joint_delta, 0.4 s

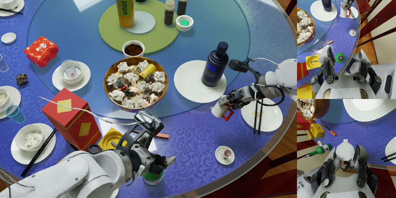R joints -129 45 116 -80 67 -2 61, 504 -269 182, 24 52 -82, 11 -85 -51, 52. L joints -43 -34 23 -130 -41 9 -28, 341 1 288, 33 -74 -59, -81 -54 22, 78. Camera 137 77 900, 51 -9 -85, -18 -98 0

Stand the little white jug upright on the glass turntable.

R538476507459588598524460 L550538495487656402556501
